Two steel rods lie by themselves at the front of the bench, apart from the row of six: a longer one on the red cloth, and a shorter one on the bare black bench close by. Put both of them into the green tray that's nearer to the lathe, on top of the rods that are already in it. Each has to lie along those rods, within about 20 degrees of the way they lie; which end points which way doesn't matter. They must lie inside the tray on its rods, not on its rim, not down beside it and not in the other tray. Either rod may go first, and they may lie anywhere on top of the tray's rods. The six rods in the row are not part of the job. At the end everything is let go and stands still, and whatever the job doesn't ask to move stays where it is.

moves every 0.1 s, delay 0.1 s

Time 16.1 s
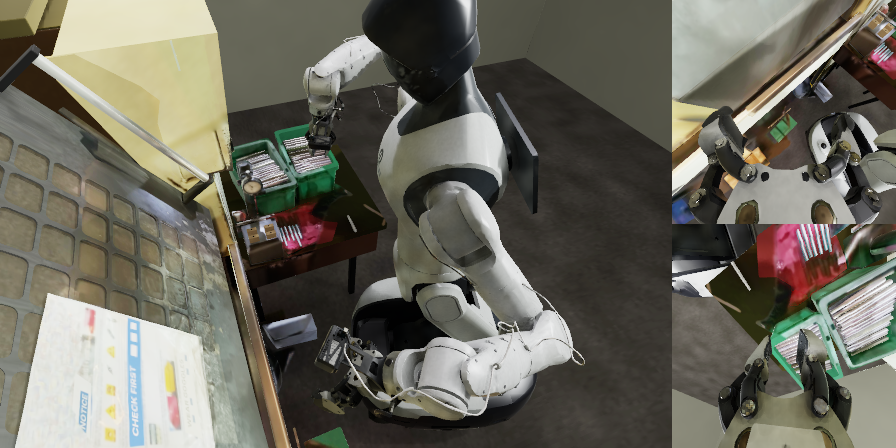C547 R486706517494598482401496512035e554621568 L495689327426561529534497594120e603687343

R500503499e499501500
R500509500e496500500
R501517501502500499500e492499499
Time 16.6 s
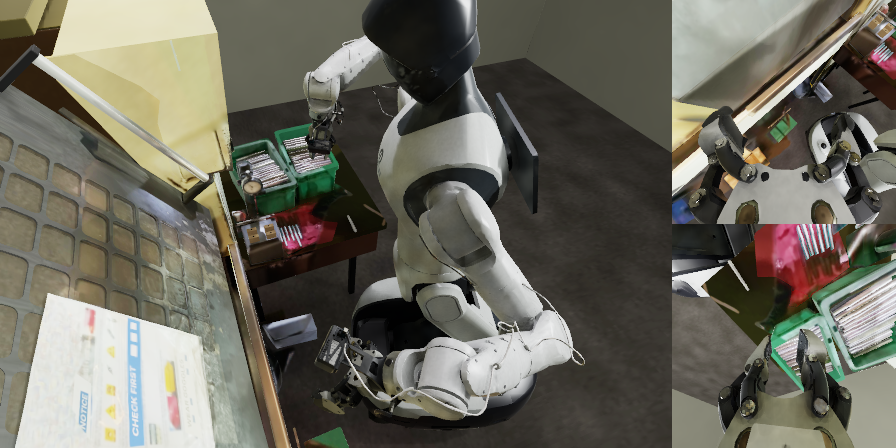C547 R485712517494598484401496512035e551621567 L495689327426561529534497594120e603687343

R506539500503496499500e479500496
R510544496502494498500e475503495
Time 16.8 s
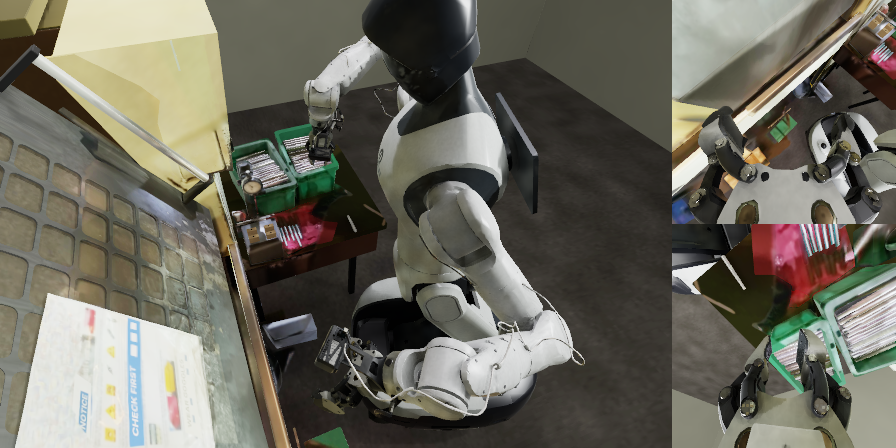C547 R486719517494599486401495509035e546622567 L495689327426561529534497594120e603687343

R514547493501493497500e472506495
R518549490499491497500e471509494
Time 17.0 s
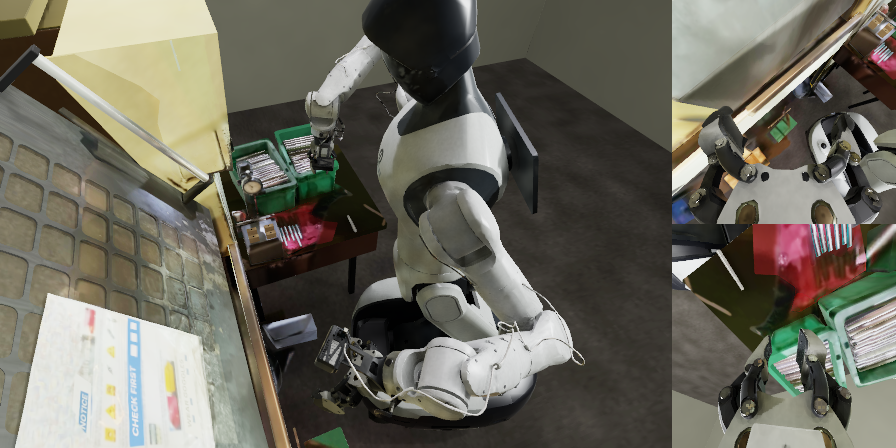C547 R488729515495599486400496504035e541623566 L495689327426561529534497594120e603687343

R523549486498489498500e472512494
R528547482496488497500e473516494
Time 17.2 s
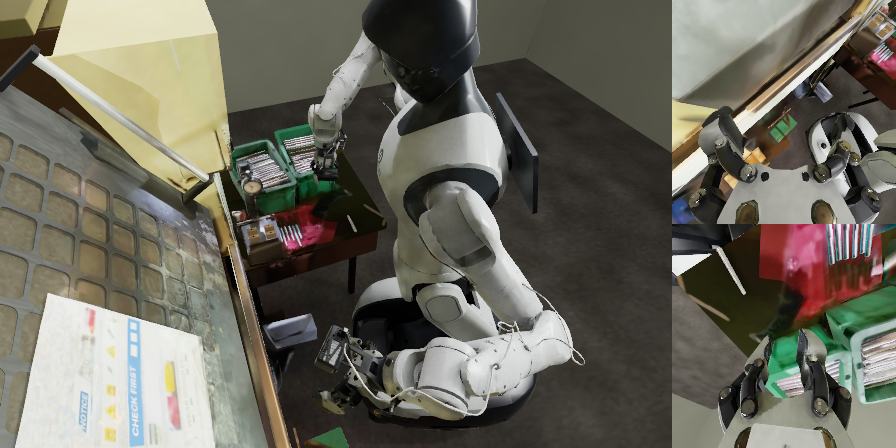C547 R491738513496599484400496496035e536625565 L495689327426561529534497594120e603687343

R534544477494487496500e474519494
R536540475493487496500e476520494
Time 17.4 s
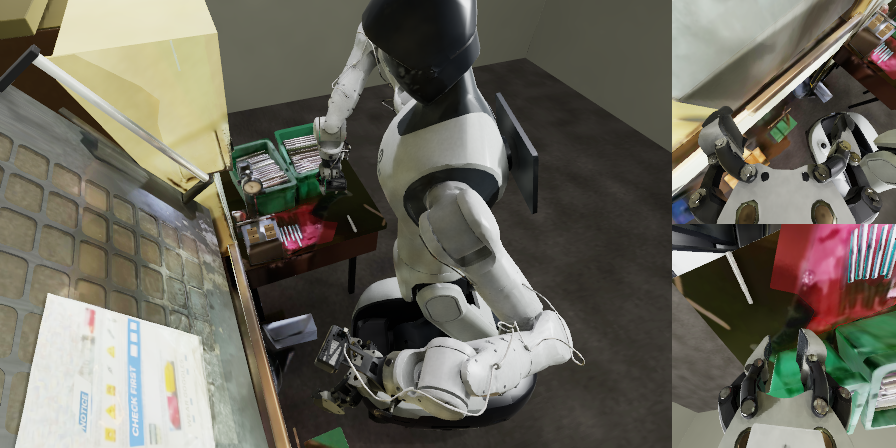C547 R497747508500598480401497487035e530629563 L495689327426561529534497594120e603687343

R538534474492487496500e479520494
R536528476492489496500e483519495
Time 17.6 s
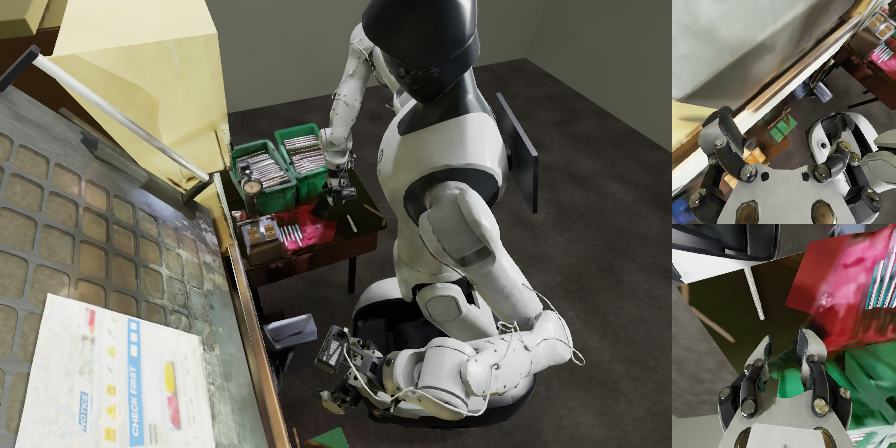C547 R504754502504596474403498478035e526633562 L495689327426561529534497594120e603687343

R533521479493491497500e487517495
R525515484495493498500e491513496
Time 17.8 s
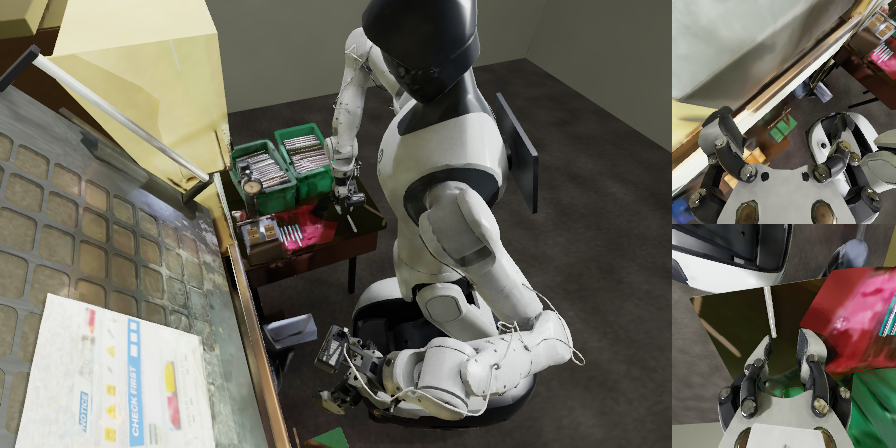C547 R511759498507595469404498471035e524636561 L495689327426561529534497594120e603687343

R517508490497496498500e494508498
R507503495e498503499
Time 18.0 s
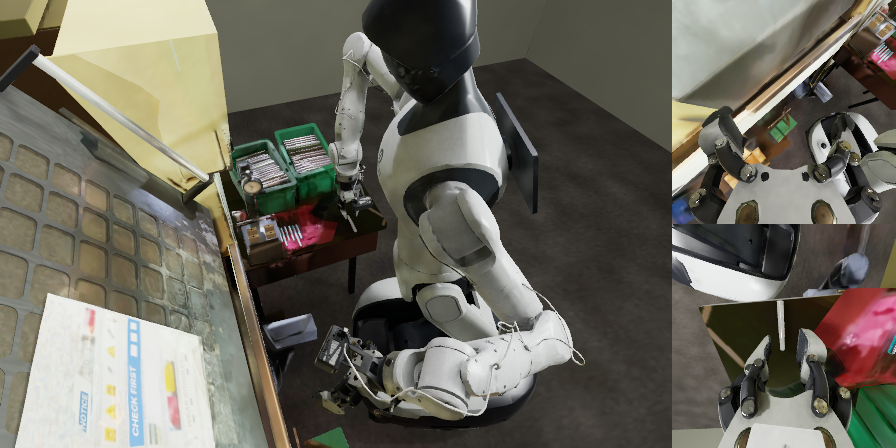C547 R514760496510594467405499469035e522638561 L495689327426561529534497594120e603687343

R501501498
hold
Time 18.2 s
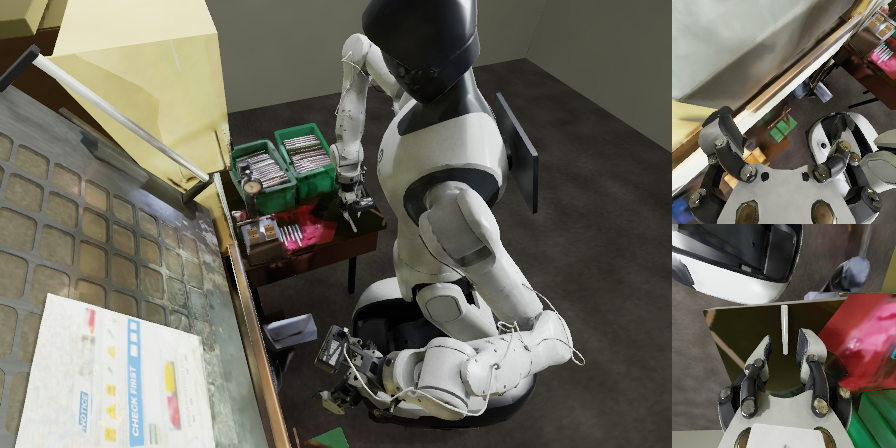C547 R515761495510594467405499468035e522638561 L495689327426561529534497594120e603687343

hold
hold
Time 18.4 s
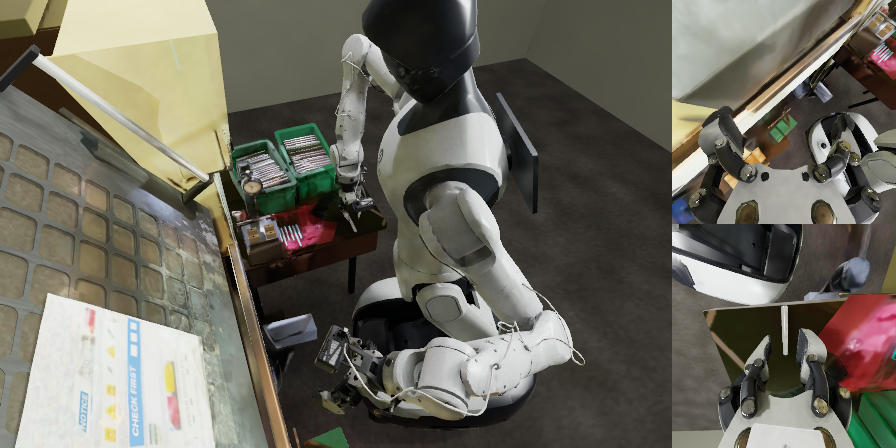C547 R515761495510594467405499468035e522638561 L495689327426561529534497594120e603687343

hold
R500502500
R500505499
R501506499
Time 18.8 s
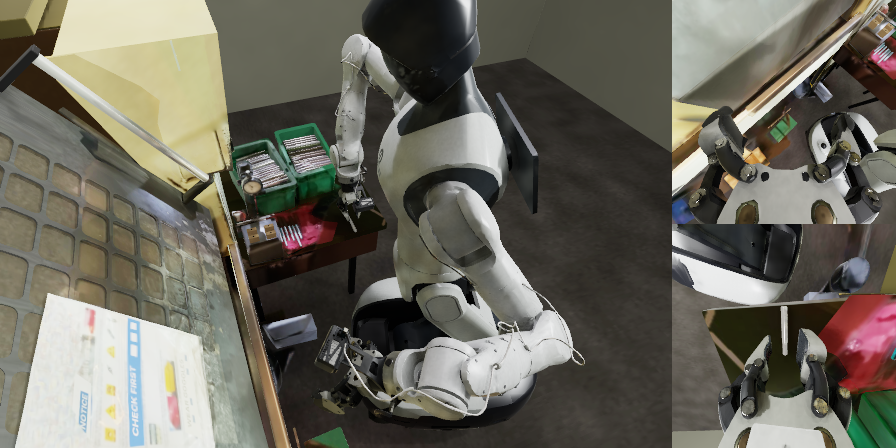C547 R515762495510594467405499468036e521639560 L495689327426561529534497594120e603687343

R501505499
R501504499
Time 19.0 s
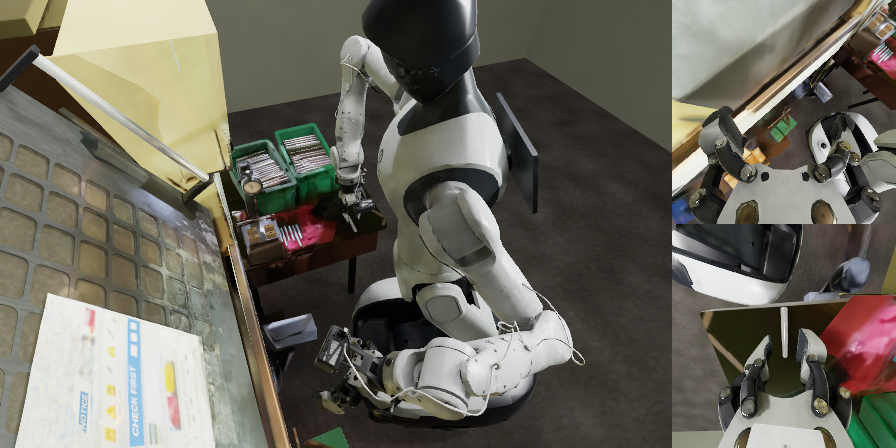C547 R515763495510594467405499468036e521640560 L495689327426561529534497594120e603687343

R500504499
R500504500
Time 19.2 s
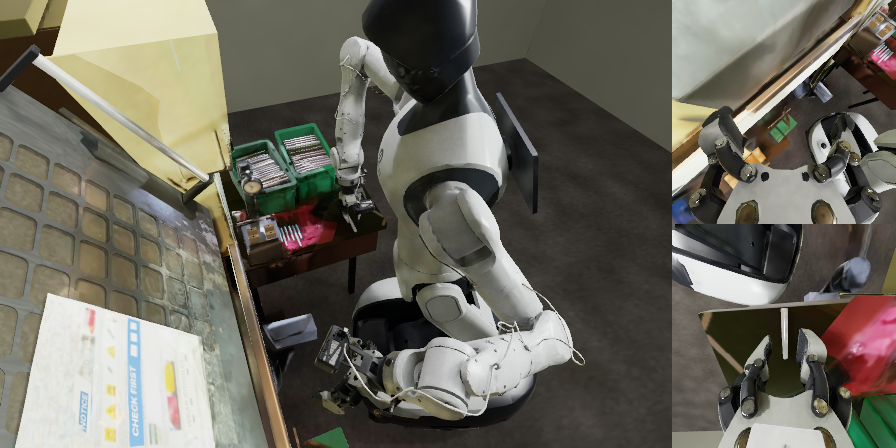C547 R515763495510594467405499468036e520640560 L495689327426561529534497594120e603687343

R500504500
R500504500
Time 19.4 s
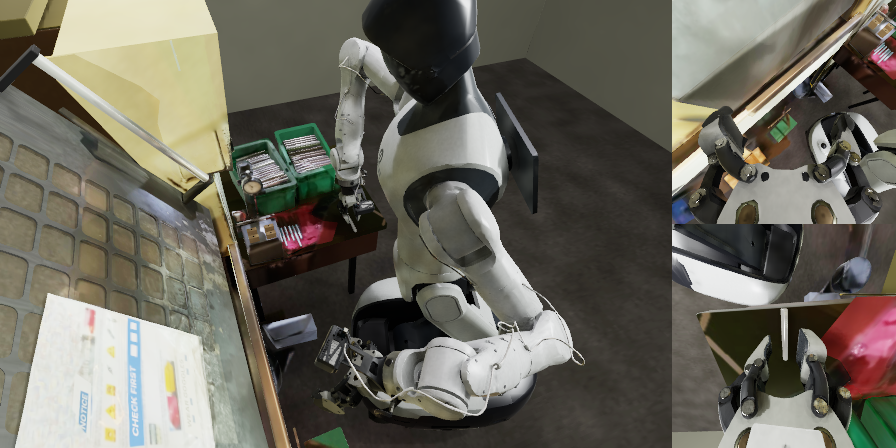C547 R515764495510594467405499468036e520641559 L495689327426561529534497594120e603687343

R500504500
R500504500
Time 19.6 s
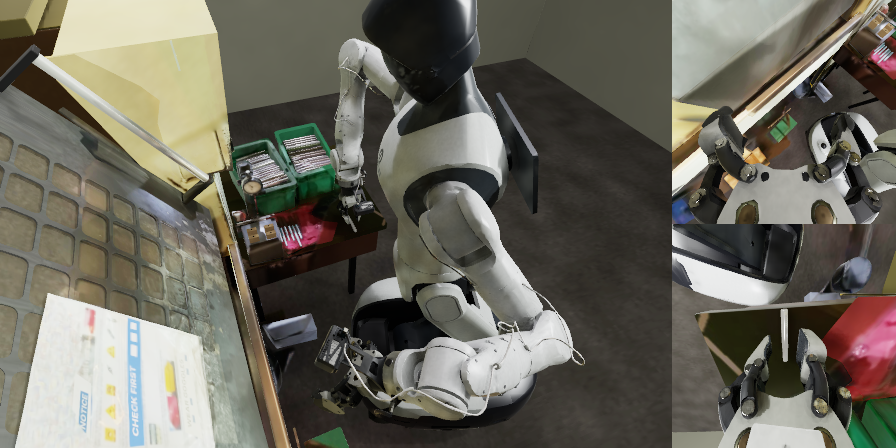C547 R515765495510594467405499468036e519641559 L495689327426561529534497594120e603687343

R500504500
R500504500e492499494
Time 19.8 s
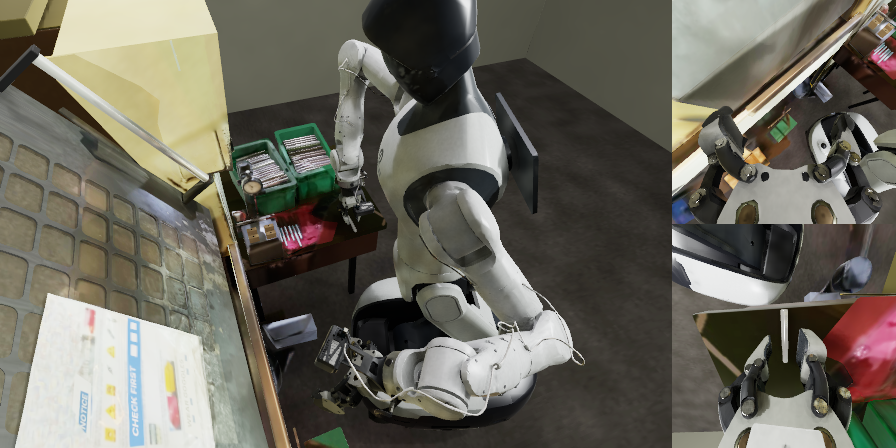C547 R515766495510594467405499468036e518642558 L495689327426561529534497594120e603687343

R500504500e491499493
R501505501
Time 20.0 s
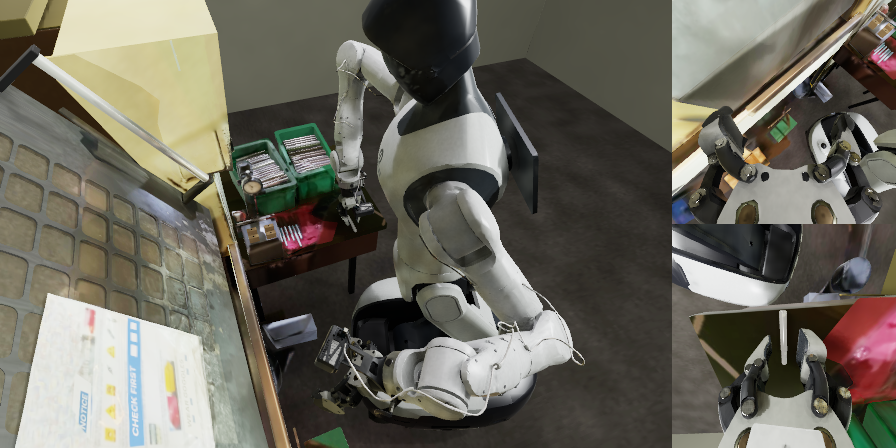C547 R515766494510594467405499468036e517642558 L495689327426561529534497594120e603687343

R501504501
R501502501500499499464
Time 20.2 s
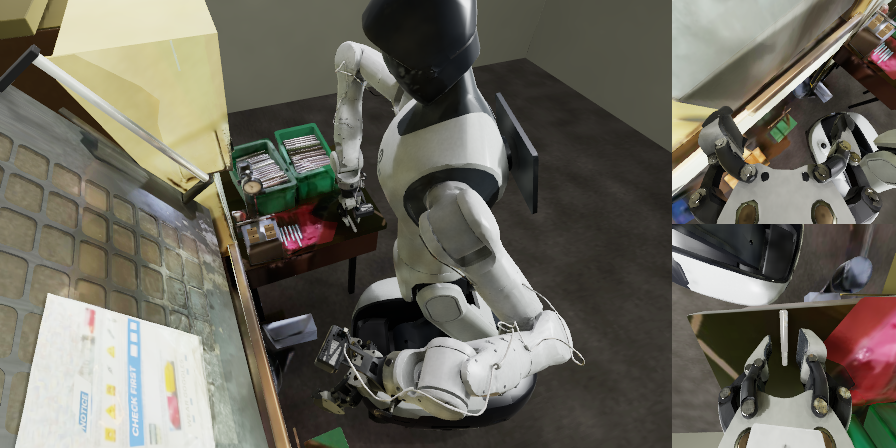C547 R515767495510594467405499468036e516642557 L495689327426561529534497594120e603687343

R500500500499499500464
R500500500500500500478
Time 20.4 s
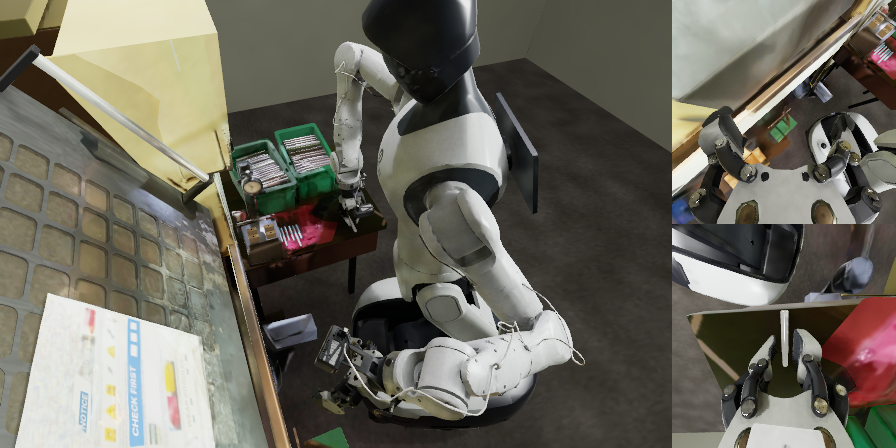C547 R515767494510594467406499467009e516642557 L495689327426561529534497594120e603687343

R500500500500501500492
R500500500500500500492
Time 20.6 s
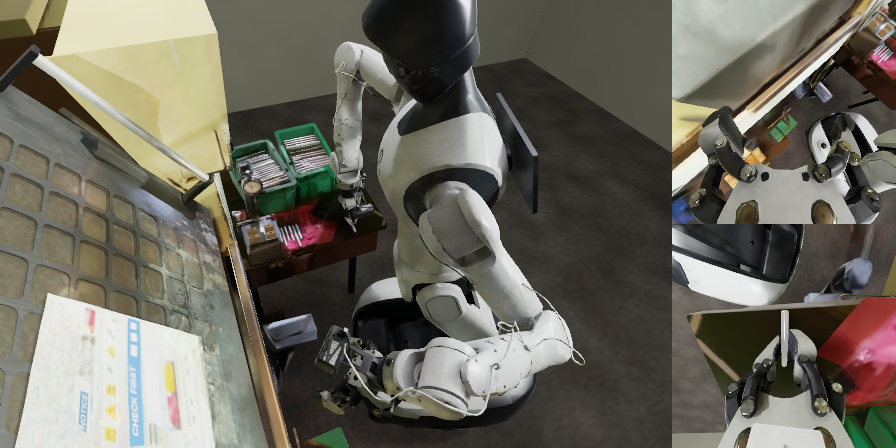C547 R515767495510594467405499468009e516642557 L495689327426561529534497594120e603687343

R501500500500500500492
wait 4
R490496503501502501492e504498503
R466485511504509503492e515493510
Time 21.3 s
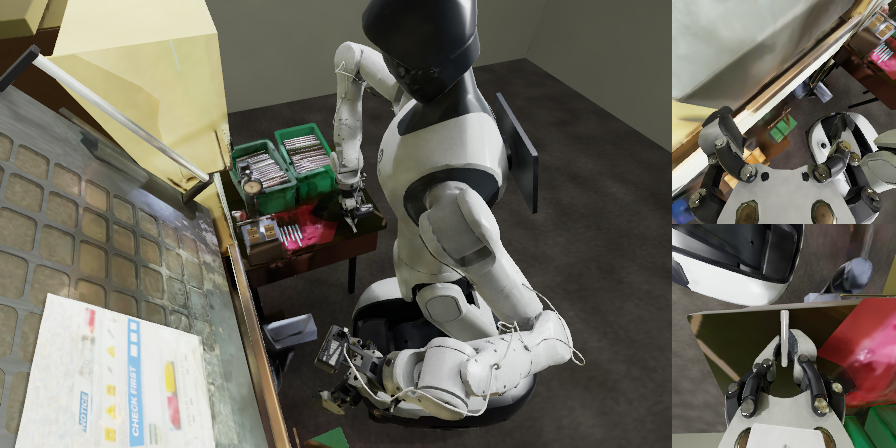C547 R515767495510594467405499468009e517641558 L495689327426561529534497594120e603687343

R437467519506517505492e529488519
R419447524504522507492e542488524
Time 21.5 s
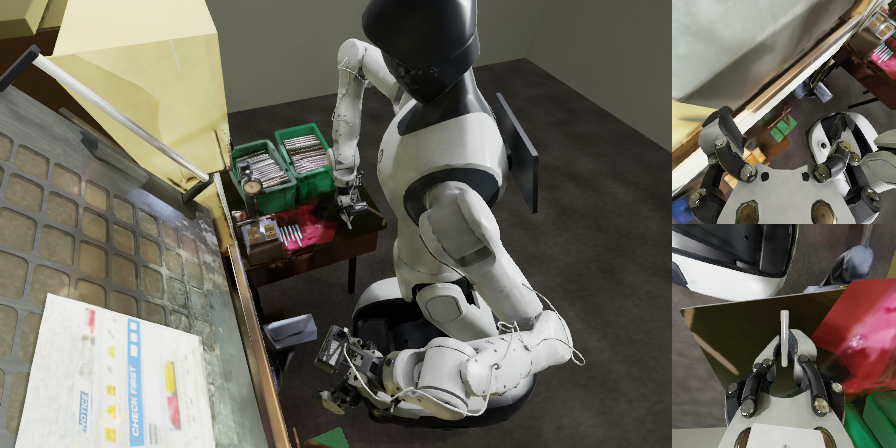C547 R504762499505596472402499479009e523640561 L495689327426561529534497594120e603687343

R417429525500522509492e550493524
R426418523497519509492e551501521
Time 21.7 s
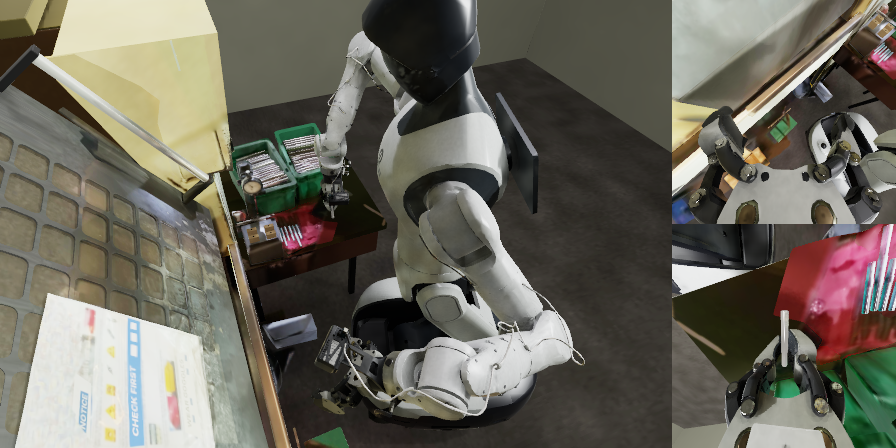C547 R488748505497596473400496495009e532638566 L495689327426561529534497594120e603687343

R441417519494514509492e546508516
R458429514492509509492e537511511
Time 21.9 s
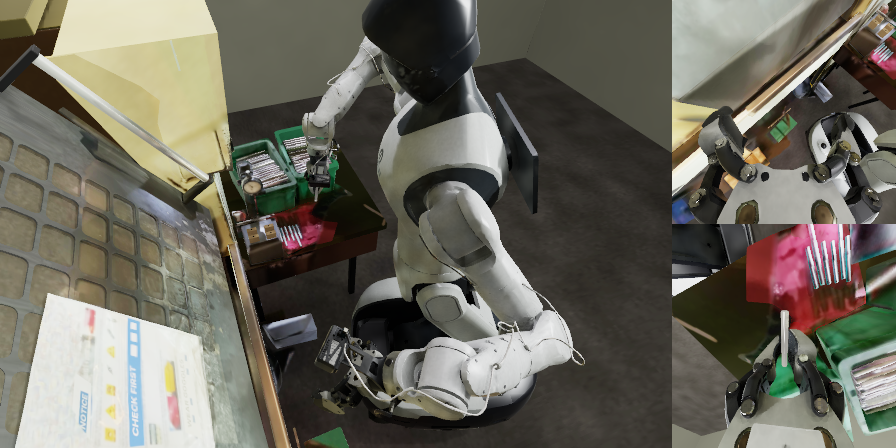C547 R477732509490595470401491506009e541639569 L495689327426561529534497594120e603687343

R476453509494505506492e523509506
R489479504498502503492e509504502
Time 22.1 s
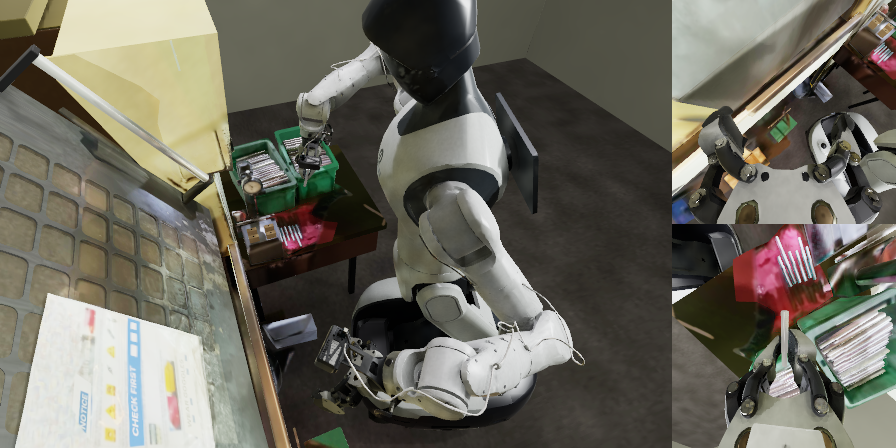C547 R472721511484593466401487510009e546641571 L495689327426561529534497594120e603687343

R496494501
hold
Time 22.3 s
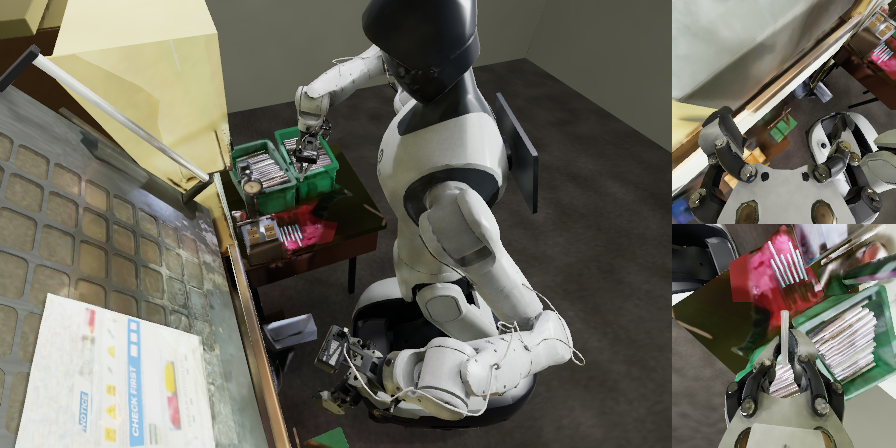C547 R471720511483593466402486511009e547642571 L495689327426561529534497594120e603687343

hold
hold
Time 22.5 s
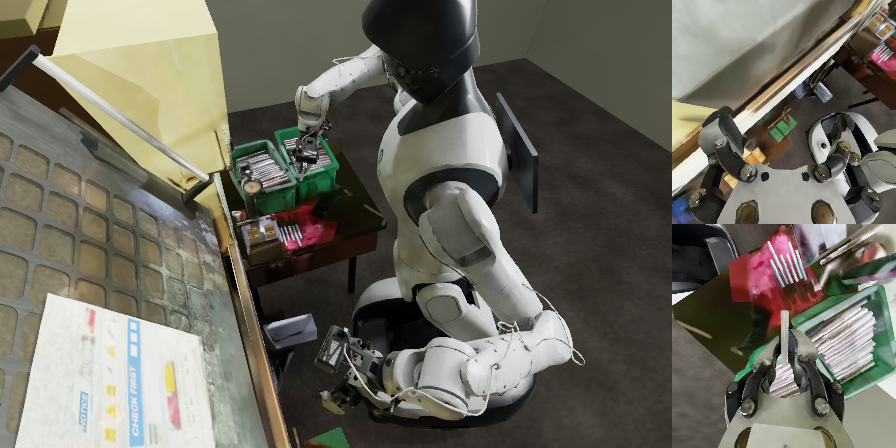C547 R471720511483593466402486511009e547642571 L495689327426561529534497594120e603687343

R497500502500502500492e500500500
R490502510500505499492e496499499
R480504521501510498492e490496498
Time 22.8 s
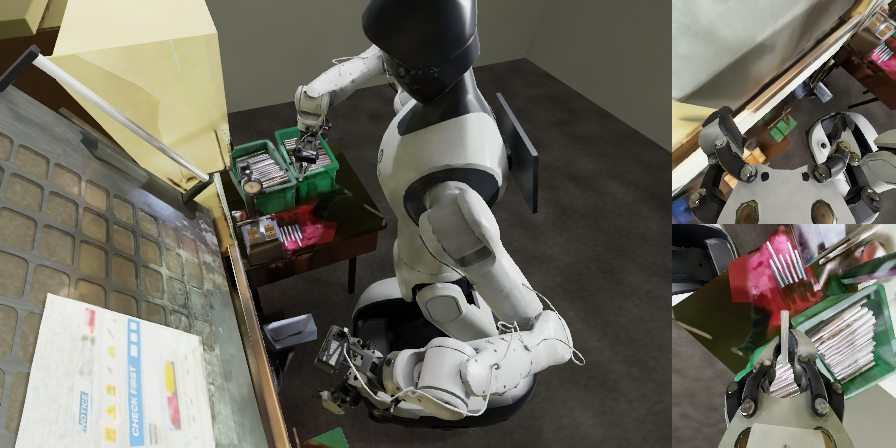C547 R469720513483593467402487514009e546641571 L495689327426561529534497594120e603687343

R470506531502514498492e484494496
R462507536503517498492e479494494
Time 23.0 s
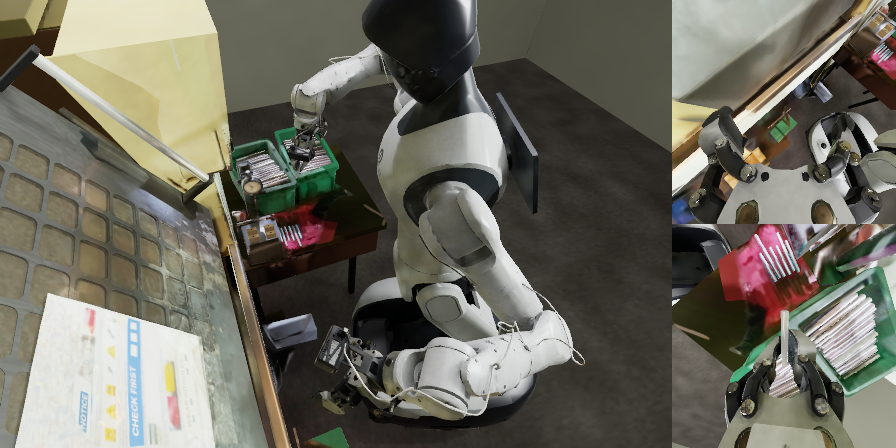C547 R463721519481593469404488523009e544640570 L495689327426561529534497594120e603687343

R457508539503520498492e474496492
R455508539502522498492e471499490
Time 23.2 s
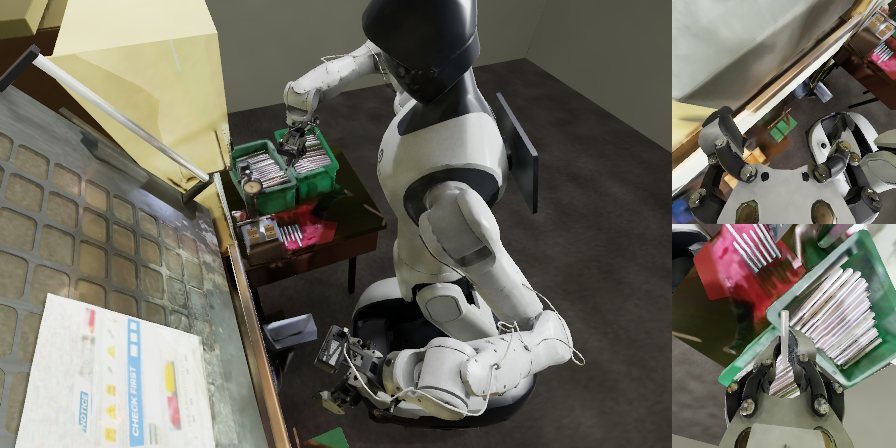C547 R454722527478594474408489537009e539640569 L495689327426561529534497594120e603687343

R454509537500523498492e470502489
R454510533499522498492e468506487
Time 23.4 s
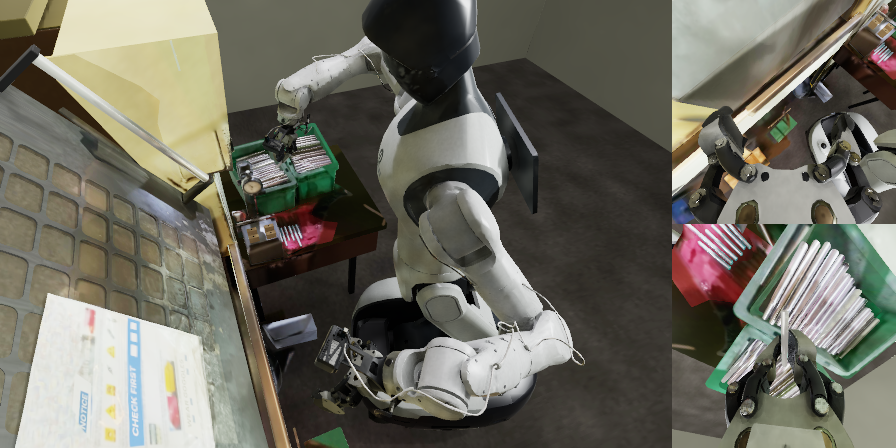C547 R445724535475594478415490552009e533640566 L495689327426561529534497594120e603687343

R457512529499522498492e469510486
R462515524498521499492e471513485
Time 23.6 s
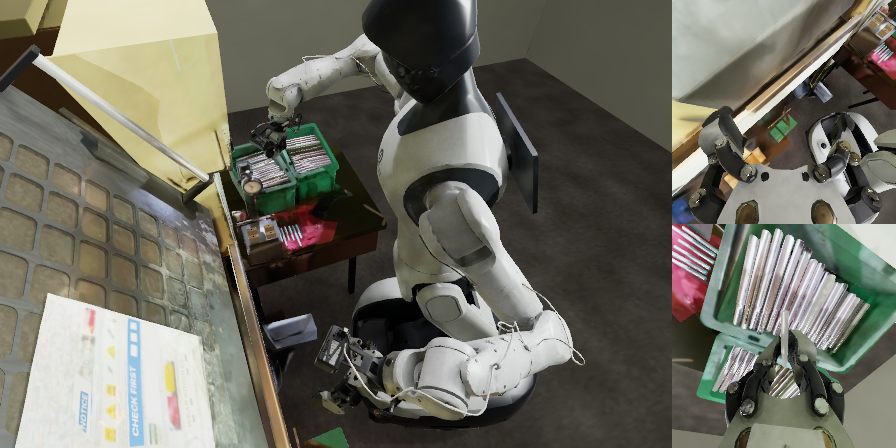C547 R436726541473594481425492566009e527642564 L495689327426561529534497594120e603687343

R468517518496520499492e475515485
R474517514496518498492e478516486
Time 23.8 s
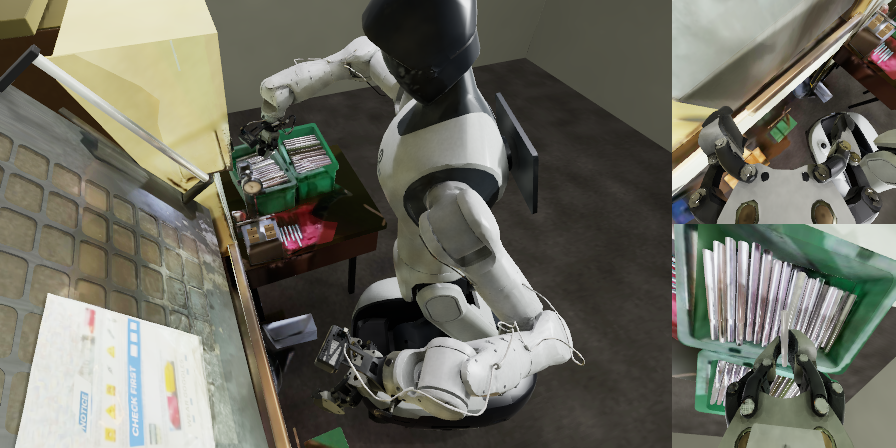C547 R429729545471594482436494576009e522644561 L495689327426561529534497594120e603687343

R480515510496514498492e482515487
R486513506497511499492e487512490
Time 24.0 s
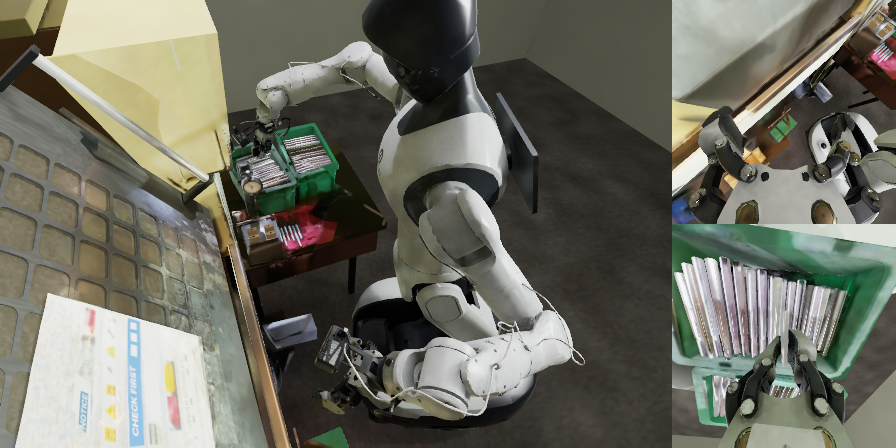C547 R425732548470594482444498583009e518647558 L495689327426561529534497594120e603687343

R492509503499507499492e493507494
R497504500e497503497
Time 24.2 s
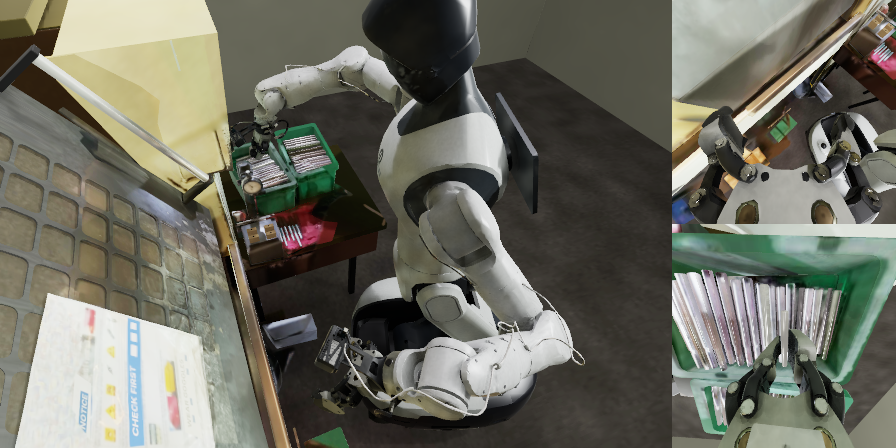C547 R423734549470594483449499586009e516649557 L495689327426561529534497594120e603687343

hold
hold
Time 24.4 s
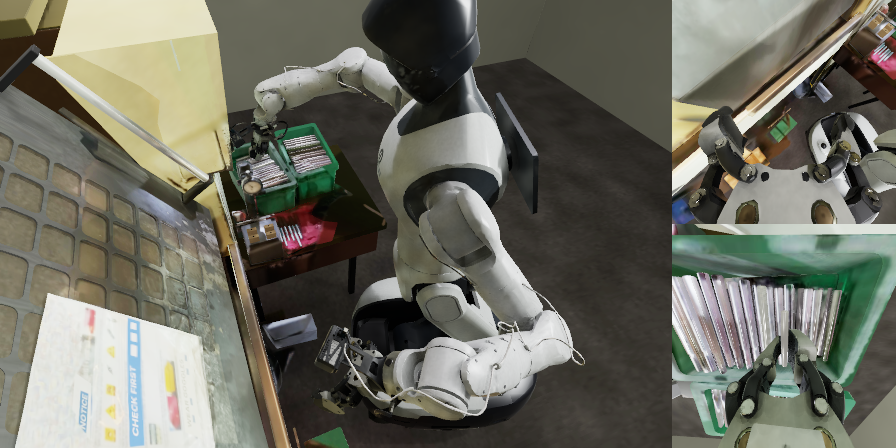C547 R423734549470594483449499586009e516649557 L495689327426561529534497594120e603687343

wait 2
R500501499
R500503499
R500504499
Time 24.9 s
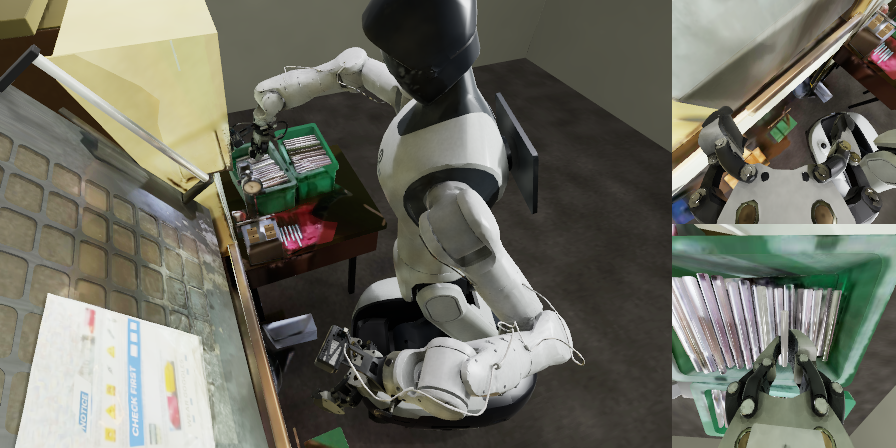C547 R423735549470594483449499586009e516649557 L495689327426561529534497594120e603687343

R499504499e496492497
R499504499e495489496
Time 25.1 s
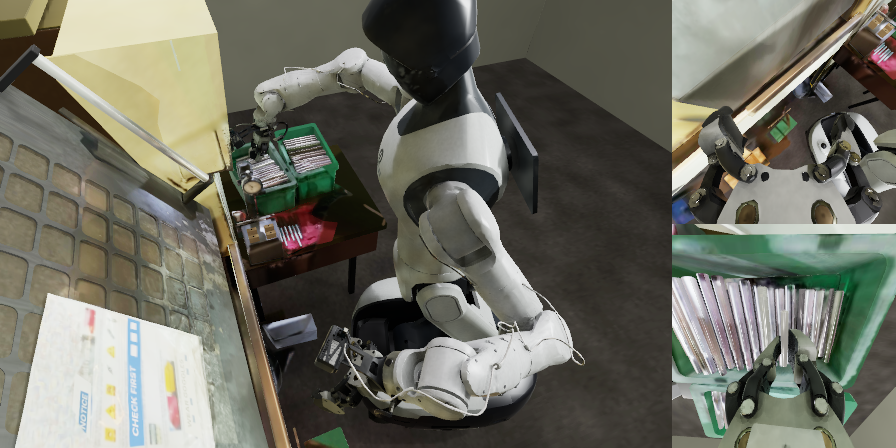C547 R423736548470594483449500586009e515649556 L495689327426561529534497594120e603687343

R500503501
R500502501
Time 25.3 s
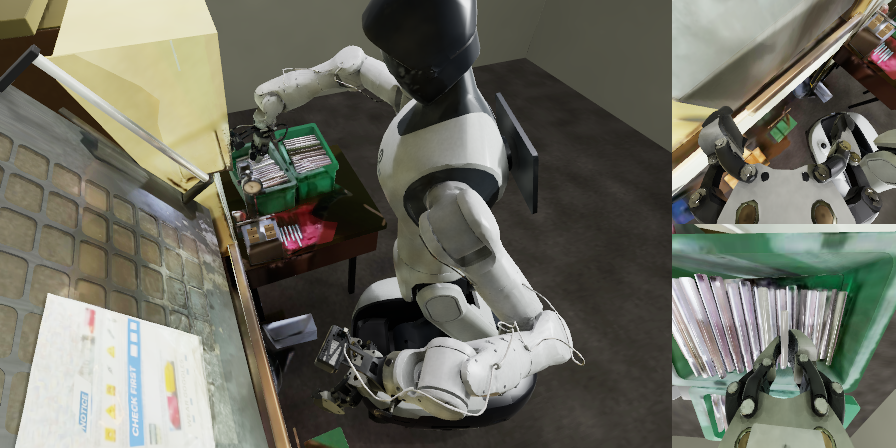C547 R423736548470594483449499586009e514647555 L495689327426561529534497594120e603687343

R500503500
R499503500e495492496
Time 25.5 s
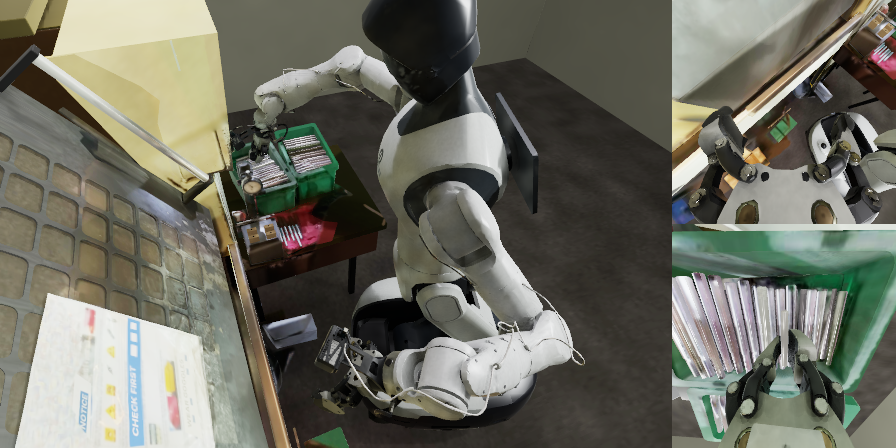C547 R423737548470594483449499586009e514647555 L495689327426561529534497594120e603687343

R500504500e494490495
R500500503
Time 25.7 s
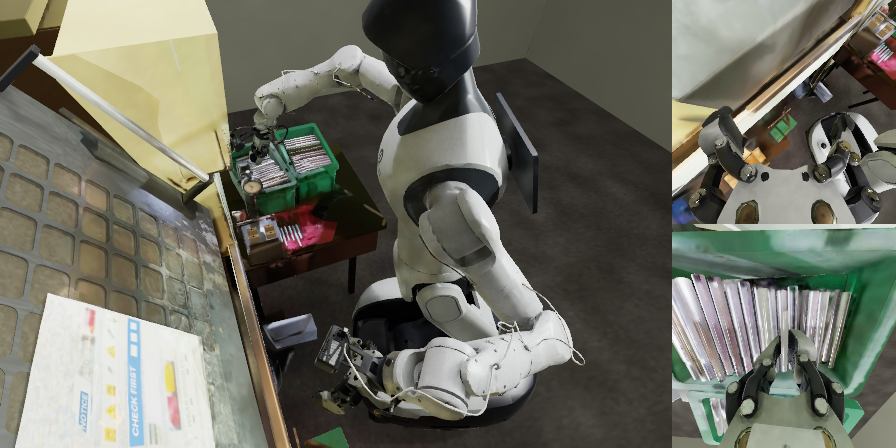C547 R423738548470594483450499586009e513646554 L495689327426561529534497594120e603687343

hold
hold
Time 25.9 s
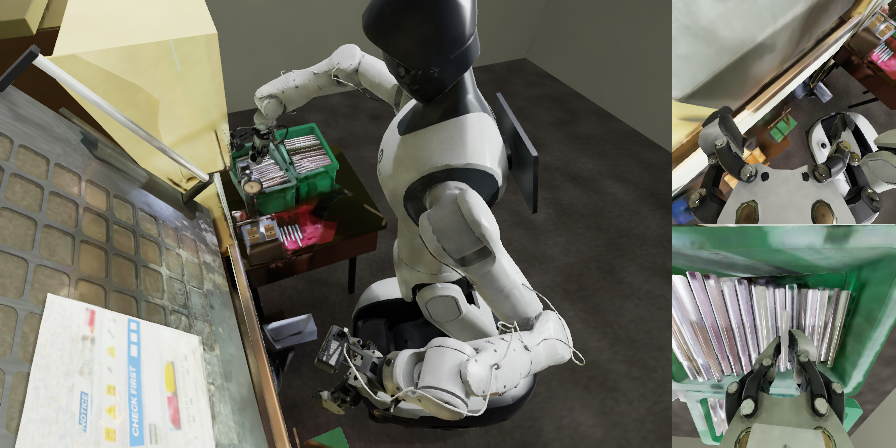C547 R423738548470594484449499586009e512645554 L495689327426561529534497594120e603687343

hold
R499499500500499501514
R499499500500500501509
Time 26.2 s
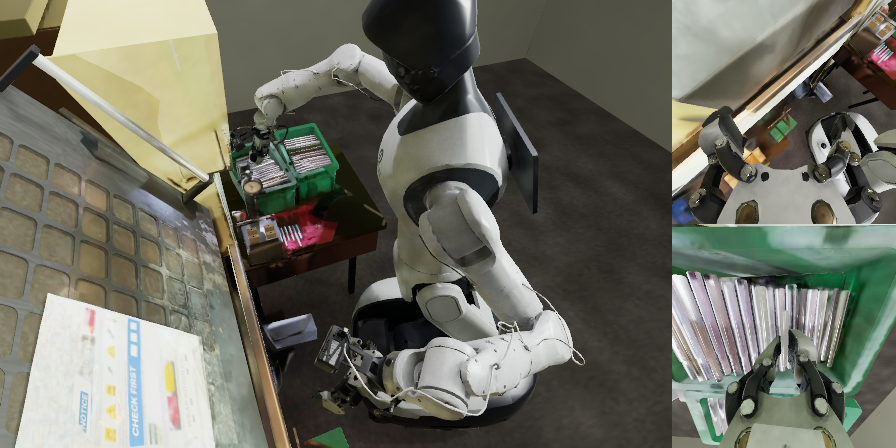C547 R422738548470594483449499586010e513645554 L495689327426561529534497594120e603687343

R500500500500500500506
hold
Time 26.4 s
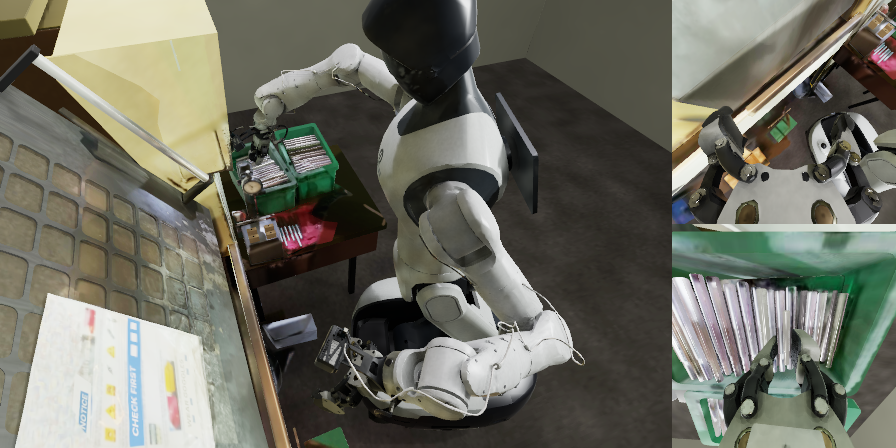C547 R422737548469594483449499586018e513645554 L495689327426561529534497594120e603687343

hold
hold
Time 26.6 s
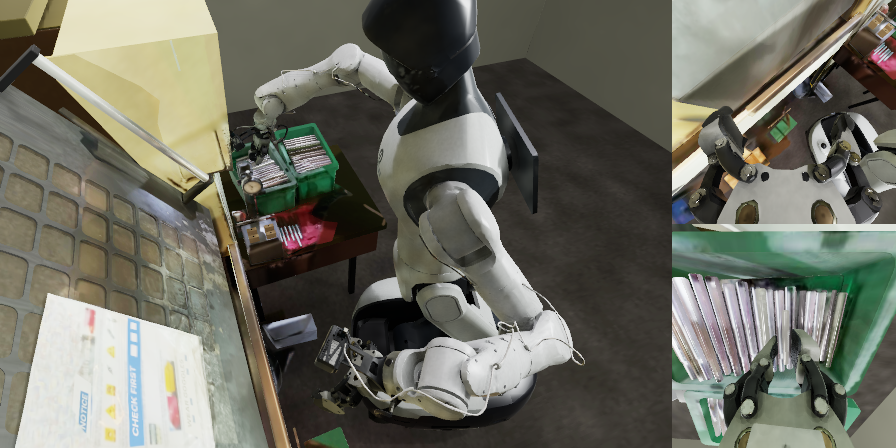C547 R422737548469594483449499586018e513645554 L495689327426561529534497594120e603687343

R501495500
R501489500
R499490500
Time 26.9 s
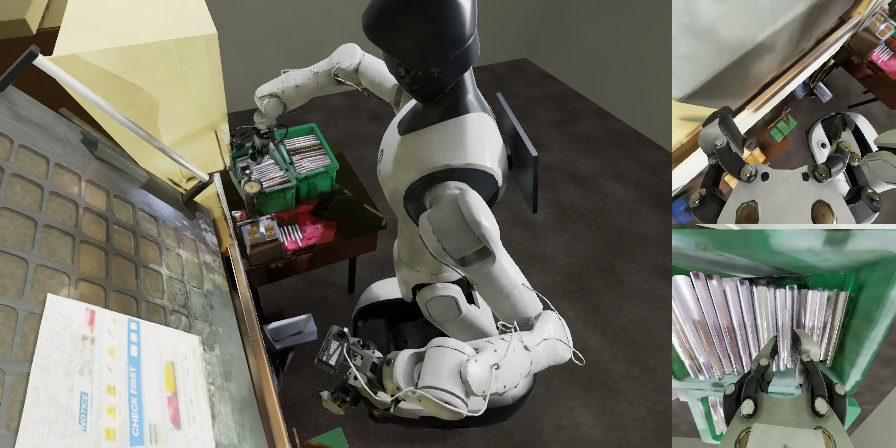C547 R423736548470594483449499586018e513644554 L495689327426561529534497594120e603687343

R498489500499500501518
R500487500500500500518e500488500
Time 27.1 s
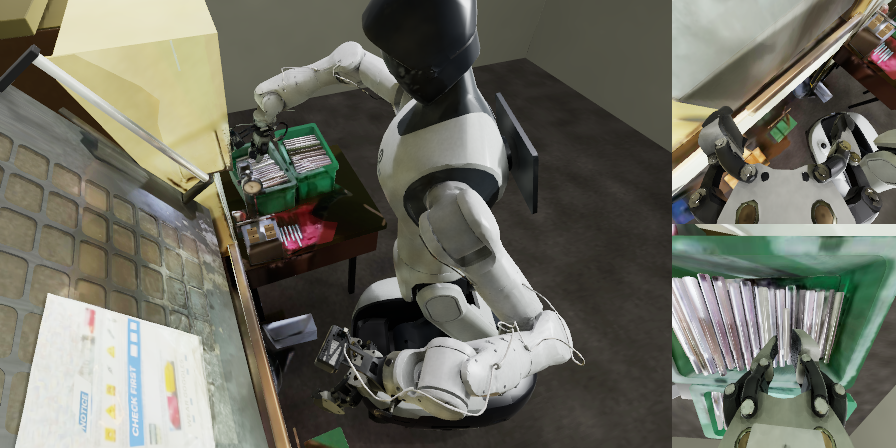C547 R423734548470594483449499586024e514643555 L495689327426561529534497594120e603687343

R499489500500500500512e499488498
R499489500500500501533
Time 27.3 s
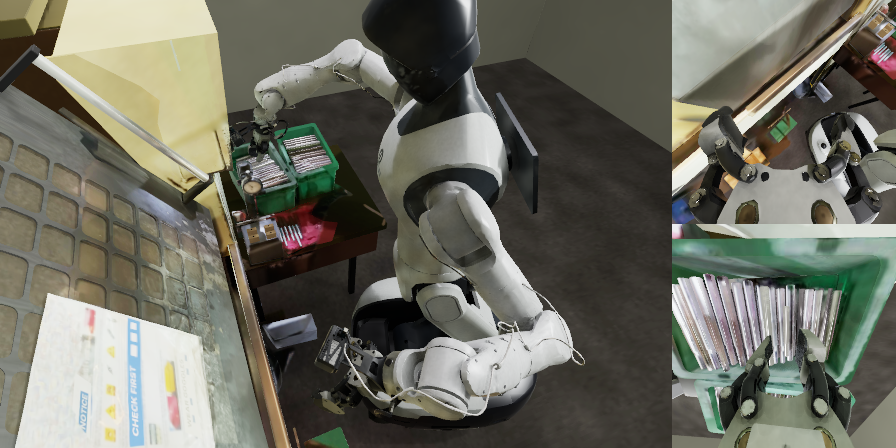C547 R423732548470594483449499586035e514641555 L495689327426561529534497594120e603687343

R502488501500500500531
R502485503500500500519
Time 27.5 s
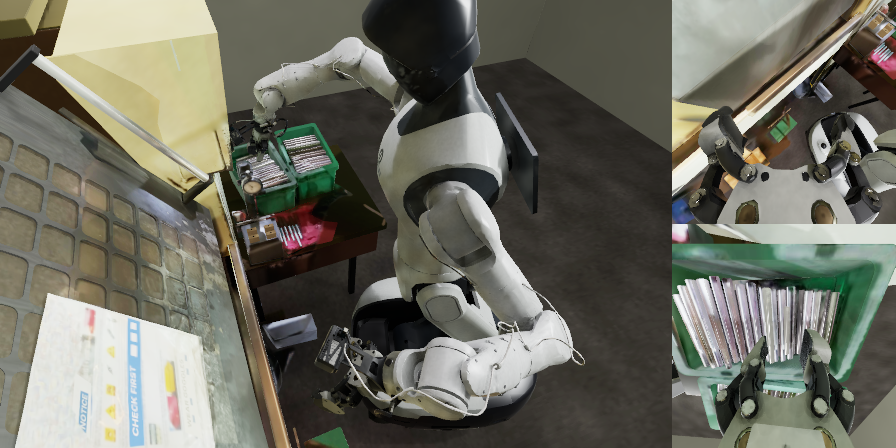C547 R423730548470594483449499586062e514640555 L495689327426561529534497594120e603687343

R502484502
R503485502500500501531
